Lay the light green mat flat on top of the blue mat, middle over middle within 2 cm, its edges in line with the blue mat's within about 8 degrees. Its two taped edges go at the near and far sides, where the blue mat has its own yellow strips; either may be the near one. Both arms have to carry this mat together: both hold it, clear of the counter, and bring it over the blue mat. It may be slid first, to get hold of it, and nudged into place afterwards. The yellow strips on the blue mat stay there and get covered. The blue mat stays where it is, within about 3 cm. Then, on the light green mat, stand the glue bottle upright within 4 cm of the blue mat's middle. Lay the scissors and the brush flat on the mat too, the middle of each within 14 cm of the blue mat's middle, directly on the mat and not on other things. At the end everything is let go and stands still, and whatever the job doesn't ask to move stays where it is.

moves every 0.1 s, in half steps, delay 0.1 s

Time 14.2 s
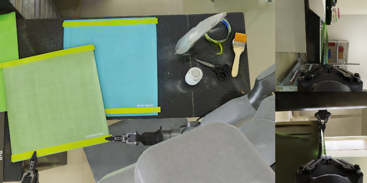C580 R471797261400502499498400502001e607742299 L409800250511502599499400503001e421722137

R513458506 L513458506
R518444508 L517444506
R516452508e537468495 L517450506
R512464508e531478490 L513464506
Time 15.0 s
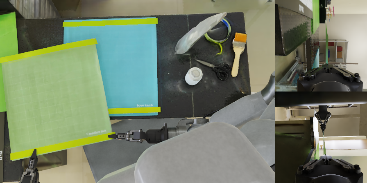C580 R474786262400502499498400502001e616734299 L412789252511502599499400502001e420712134

hold
R510498507498502499499 L510496507
R519494511 L519494515498502499499
R537490524496506500499 L536488532496506498499
R549488531493508501499 L548484544494508499499
R541490525496506500499 L541486536496506498499
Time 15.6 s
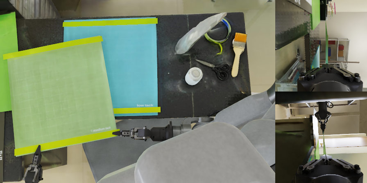C580 R480784266400502502498400505001e620730298 L418787258514506599499400506001e419712134

R544492525497506501499 L541488536498506499499
R552496530496506500499 L550492545496506500499
R554496531496506500499 L552492546496506500499e504516502
R554498531496508500499 L552494546496506498499e506524505
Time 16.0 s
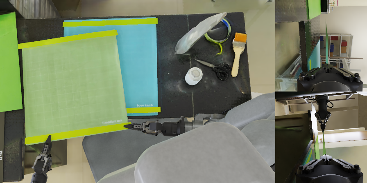C580 R488783271400502506498400508001e625724296 L426786265517508598500400508001e418713135

R556500532496508500499 L553498548496508498499
R554502531496506500499 L552498546498508499499
R554506531496506500499 L552500546497506501499
R556508532496508498499 L554504549497506501499
